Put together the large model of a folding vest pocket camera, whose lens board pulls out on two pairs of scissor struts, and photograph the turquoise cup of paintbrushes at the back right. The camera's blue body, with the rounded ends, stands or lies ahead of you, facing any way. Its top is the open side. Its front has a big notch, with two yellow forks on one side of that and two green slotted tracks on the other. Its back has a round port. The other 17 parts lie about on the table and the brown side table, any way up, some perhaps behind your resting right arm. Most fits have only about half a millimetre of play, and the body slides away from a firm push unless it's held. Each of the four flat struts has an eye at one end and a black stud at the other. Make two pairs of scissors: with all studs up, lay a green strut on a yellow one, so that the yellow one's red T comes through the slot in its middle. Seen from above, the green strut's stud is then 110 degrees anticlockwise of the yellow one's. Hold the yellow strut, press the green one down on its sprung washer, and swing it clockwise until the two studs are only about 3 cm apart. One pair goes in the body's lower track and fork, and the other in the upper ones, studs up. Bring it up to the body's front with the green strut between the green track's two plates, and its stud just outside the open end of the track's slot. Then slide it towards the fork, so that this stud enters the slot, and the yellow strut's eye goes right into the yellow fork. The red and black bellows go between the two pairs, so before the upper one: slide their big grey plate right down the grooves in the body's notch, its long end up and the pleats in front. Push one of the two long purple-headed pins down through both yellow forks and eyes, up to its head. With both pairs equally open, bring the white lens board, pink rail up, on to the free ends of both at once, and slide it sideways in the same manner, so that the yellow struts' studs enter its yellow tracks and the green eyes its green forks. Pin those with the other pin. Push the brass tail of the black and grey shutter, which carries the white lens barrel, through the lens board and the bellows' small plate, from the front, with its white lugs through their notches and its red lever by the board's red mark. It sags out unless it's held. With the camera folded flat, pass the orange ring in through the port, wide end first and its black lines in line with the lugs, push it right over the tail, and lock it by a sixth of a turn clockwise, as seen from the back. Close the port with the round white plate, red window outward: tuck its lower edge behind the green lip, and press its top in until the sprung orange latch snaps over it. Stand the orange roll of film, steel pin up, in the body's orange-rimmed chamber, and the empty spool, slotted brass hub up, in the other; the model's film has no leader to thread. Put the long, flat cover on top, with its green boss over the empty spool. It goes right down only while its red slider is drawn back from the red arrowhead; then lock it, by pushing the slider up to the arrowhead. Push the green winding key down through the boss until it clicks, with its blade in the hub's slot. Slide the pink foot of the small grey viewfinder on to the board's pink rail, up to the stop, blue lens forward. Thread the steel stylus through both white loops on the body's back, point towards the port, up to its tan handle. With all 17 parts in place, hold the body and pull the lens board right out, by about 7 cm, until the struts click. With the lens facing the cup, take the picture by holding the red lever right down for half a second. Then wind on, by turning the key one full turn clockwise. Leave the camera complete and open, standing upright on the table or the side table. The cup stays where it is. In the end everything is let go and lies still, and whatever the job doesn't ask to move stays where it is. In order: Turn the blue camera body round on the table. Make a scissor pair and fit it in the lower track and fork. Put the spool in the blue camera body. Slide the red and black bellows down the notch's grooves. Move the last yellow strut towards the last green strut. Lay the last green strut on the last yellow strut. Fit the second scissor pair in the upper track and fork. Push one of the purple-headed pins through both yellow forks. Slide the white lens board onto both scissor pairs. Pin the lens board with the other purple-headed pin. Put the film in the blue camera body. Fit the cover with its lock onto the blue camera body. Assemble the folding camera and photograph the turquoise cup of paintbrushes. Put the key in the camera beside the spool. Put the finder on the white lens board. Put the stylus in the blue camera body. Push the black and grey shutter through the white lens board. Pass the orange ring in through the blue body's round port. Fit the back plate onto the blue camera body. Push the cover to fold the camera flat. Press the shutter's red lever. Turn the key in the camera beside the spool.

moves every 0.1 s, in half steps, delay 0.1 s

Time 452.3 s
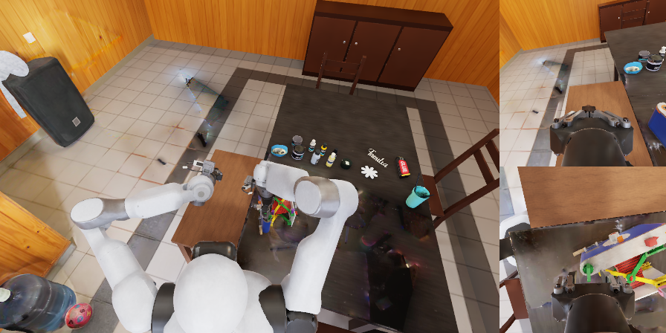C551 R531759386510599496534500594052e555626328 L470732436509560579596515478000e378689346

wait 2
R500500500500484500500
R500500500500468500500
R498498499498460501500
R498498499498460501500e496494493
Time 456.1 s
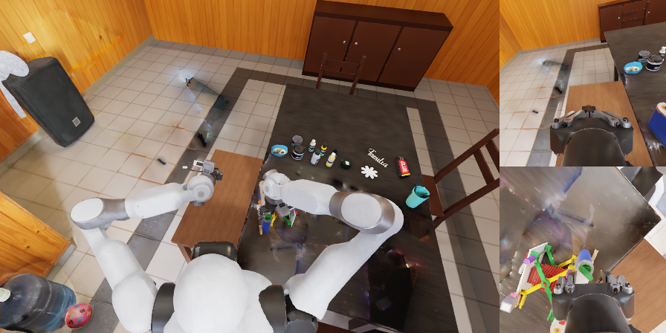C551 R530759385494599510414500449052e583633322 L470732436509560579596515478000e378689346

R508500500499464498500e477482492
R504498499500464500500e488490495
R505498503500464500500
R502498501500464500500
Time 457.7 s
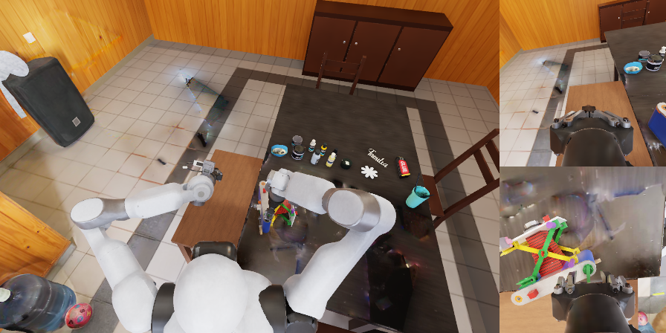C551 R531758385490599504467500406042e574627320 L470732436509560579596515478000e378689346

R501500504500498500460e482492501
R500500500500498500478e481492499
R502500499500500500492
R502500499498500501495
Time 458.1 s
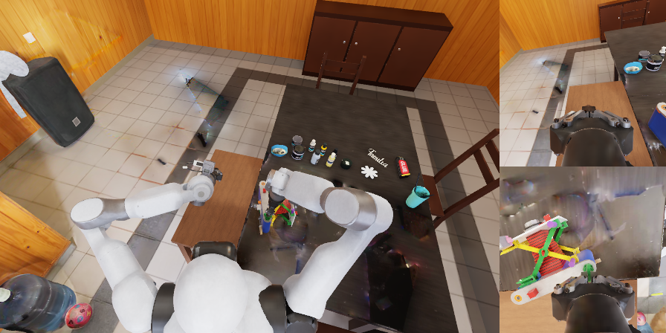C551 R531758385489599504468500405007e572626320 L470732436509560579596515478000e378689346

R502500499498500501495
R501500502500500500495
R500500500500516500495
R500500500500532500495
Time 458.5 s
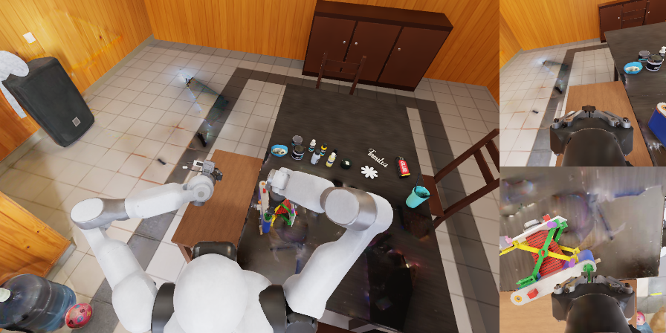C551 R531758385489599504465500406007e571626320 L470732436509560579596515478000e378689346

R502500499500536500495e461480492
R502500499500538500495e448476491
R504500499499538498495
R502500499499538498495
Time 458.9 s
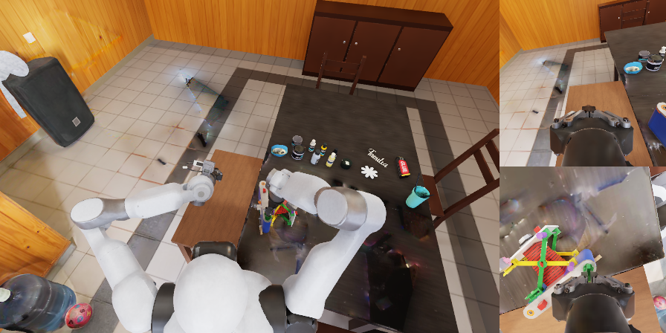C551 R531758385490599506441499419007e566623319 L470732436509560579596515478000e378689346

R502500499499538498495
R502500499500536500495
R502500499500536500495e463486491
R501500498500538500495e463488493
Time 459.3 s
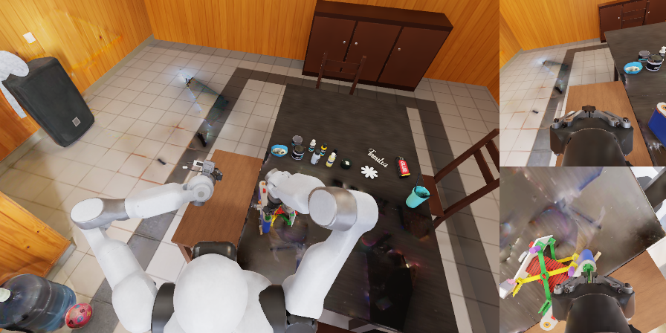C551 R531758385492599508421499438007e560621318 L470732436509560579596515478000e378689346

R501500498501538498495
R501500498499538498495
R502500499500538500495e491498498
R502500499500538500495e506502500
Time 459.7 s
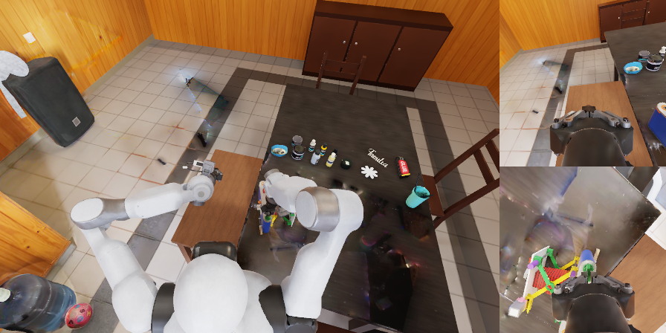C551 R531758385496599510407500463007e551619317 L470732436509560579596515478000e378689346

R499500498500538500495
R498500501500538500495
R500500500500538500495e492500502
R500500500500538500495e509502504
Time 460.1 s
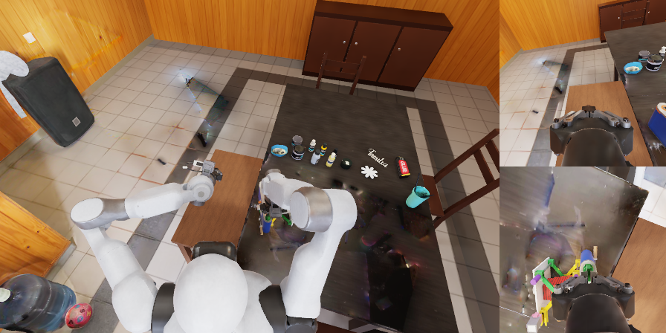C551 R531758385499599511400500491007e548618316 L470732436509560579596515478000e378689346

R496502499501538502495
R496502501500536500495
R498500501500538500495e506504507
R498500501500538500495e527506509
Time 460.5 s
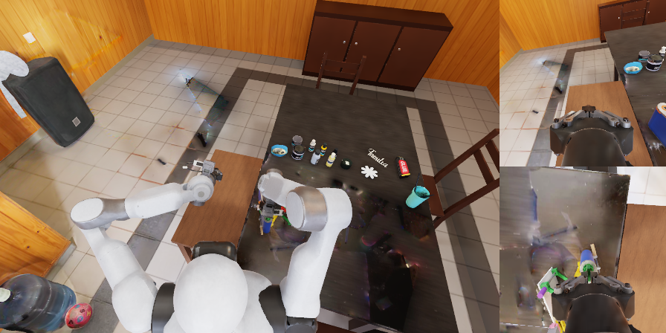C551 R531758385503599511402501519007e546618317 L470732436509560579596515478000e378689346

R496500501501538502495
R496500501501538502495
R496500501500538500495e521508511
R496500501500538500495e540512516
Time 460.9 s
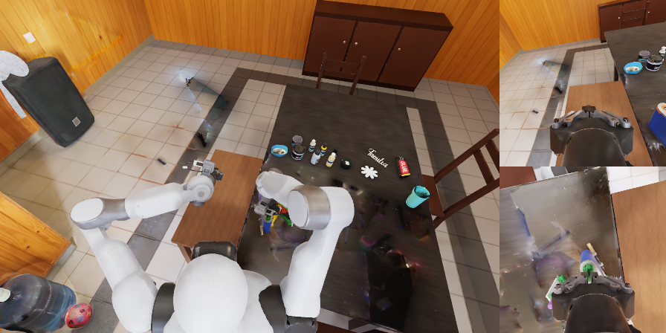C551 R531758385506599510411500546007e548619318 L470732436509560579596515478000e378689346

R494502502501538502495
R494502502501538502495
R496500501500538500495e531514517
R496500501502538499495e546518519
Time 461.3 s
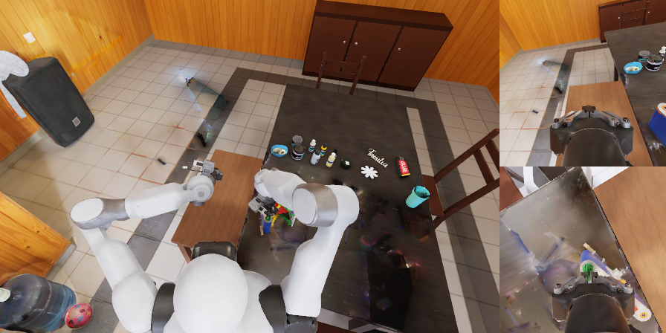C551 R531758385508599508428501569007e552621321 L470732436509560579596515478000e378689346

R494502502501538502495
R494500502501538502495
R496500501501538502495e529518517
R496500501500538500495e541522520
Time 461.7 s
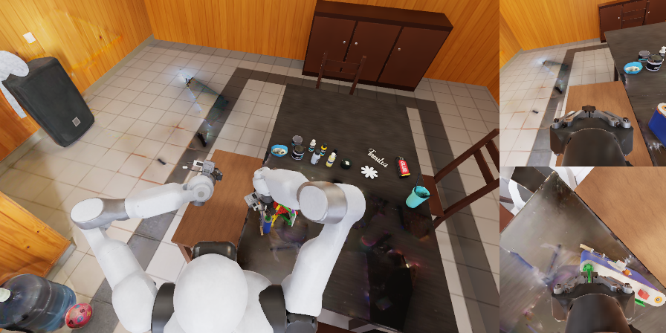C551 R531758385510599506450500587007e557623324 L470732436509560579596515478000e378689346

R494502502501540502495
R494502502501538502495
R496500501501538502495
R496500501500538500495e507510513
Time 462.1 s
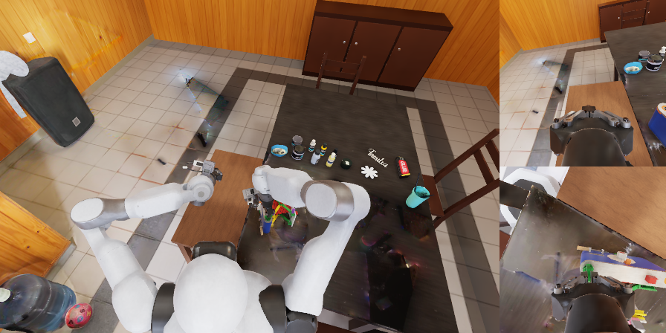C551 R531758385511599503476500597007e561626327 L470732436509560579596515478000e378689346

R497500503500538500495e501508512
R497502503500540500495
R499500502500540500495
R499500502500538500495
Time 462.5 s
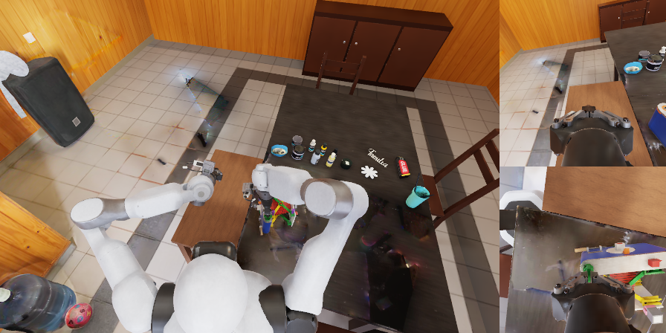C551 R531758385512599499505500600007e561627328 L470732436509560579596515478000e378689346

R499500502502538499495e460488496
R499502502502540499495e447482493
R502500501501522498495
R505500503
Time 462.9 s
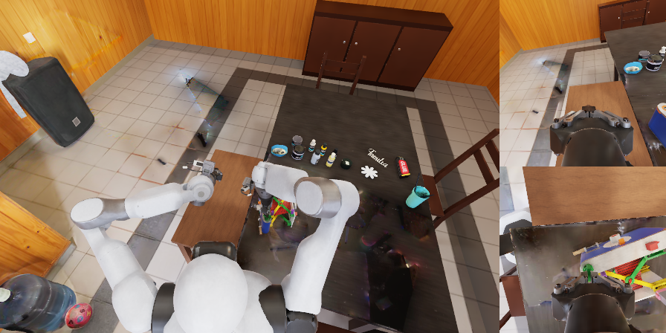C551 R530758385511599497530500595007e555626328 L470732436509560579596515478000e378689346

R505500503
R504500501
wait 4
R502498499500500500514
R499496498500498500514
R499498498500498500512e478492494
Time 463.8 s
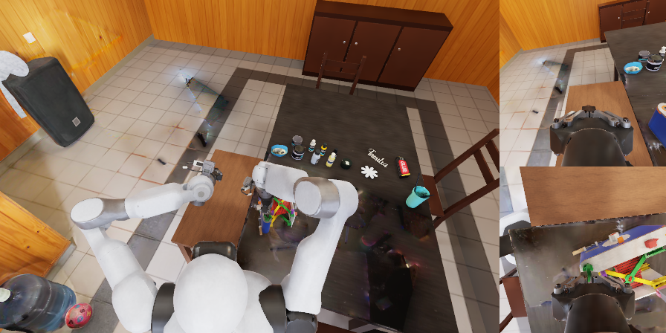C551 R531758385512599497532499595012e554625328 L470732436509560579596515478000e378689346

R495500497e476492496
R495470497
R489442499
R488426509
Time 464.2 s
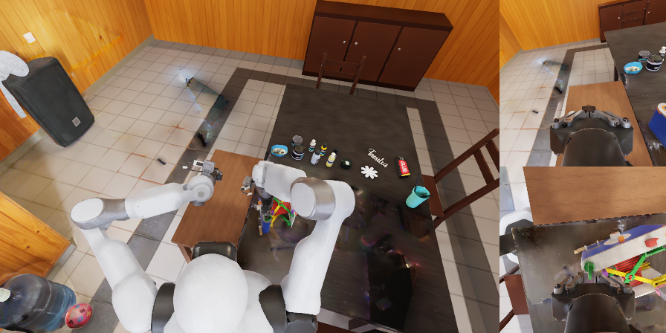C551 R531755385512599496531500595019e551623325 L470732436509560579596515478000e378689346

R486426508e473476460
R489454507e477484475
R495484505
hold
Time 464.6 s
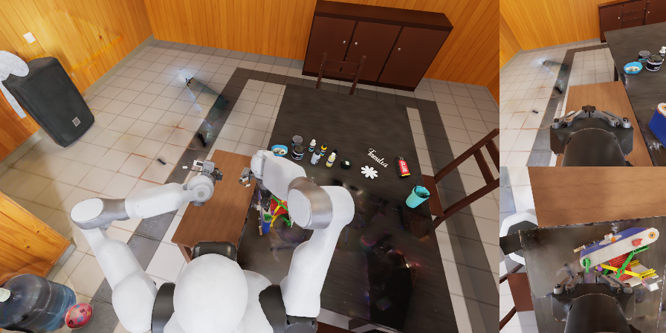C551 R529744386512599497531499595019e548619319 L470732436509560579596515478000e378689346

R495500497
R495500497
R495500497
hold
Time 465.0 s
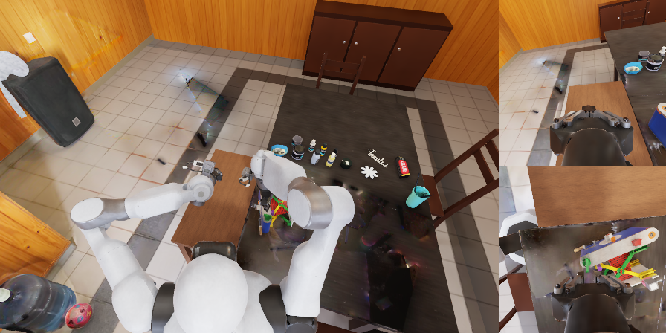C551 R529744386512599497531499595019e548619319 L470732436509560579596515478000e378689346

hold
hold
hold
hold
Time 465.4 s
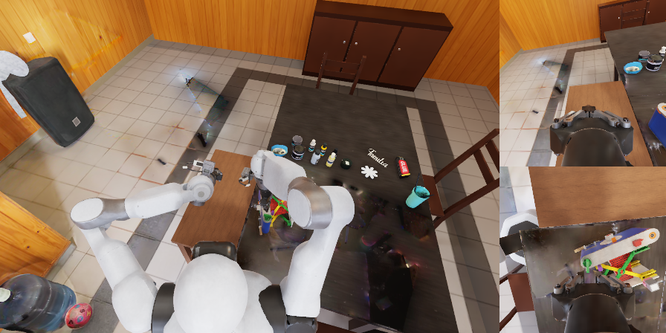C551 R529744386512599497531499595019e548619319 L470732436509560579596515478000e378689346

hold
hold
hold
hold
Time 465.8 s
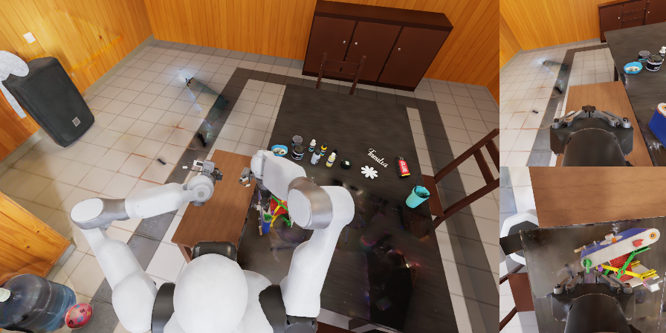C551 R529744386511599497531499595019e548619319 L470732436509560579596515478000e378689346

done
